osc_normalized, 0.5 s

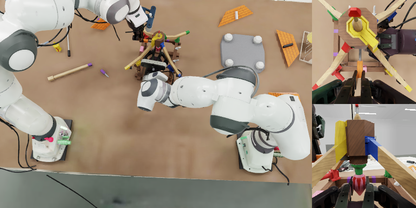R 444 3 170, 99 -14 0, -14 -99 0, 26. L 445 89 236, -3 -19 -98, -99 12 1, 11. Camera -262 -6 1205, 35 0 -94, 5 -100 2

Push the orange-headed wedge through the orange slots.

[0.000, -0.001, -0.002, 0.000, 0.000, 0.000, 1.00, -0.011, -0.093, -0.005, 0.000, 0.000, 0.000, 1.00]
